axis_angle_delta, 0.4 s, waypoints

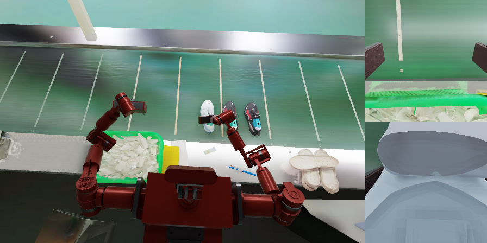R 585 -128 15, 52 6 -85, 12 -99 0, 82. L 503 316 181, 28 -1 -96, 0 -100 1, 94. Camera -109 26 1298, 46 1 -89, 5 -100 1

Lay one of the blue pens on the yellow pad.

right position: 0.0 0.0 1.0; rotation: -0.42 0.84 -0.34 0.2; gripper: 9.3
left position: 0.0 -0.3 0.0; rotation: -0.39 0.40 -0.83 0.2; gripper: 9.3
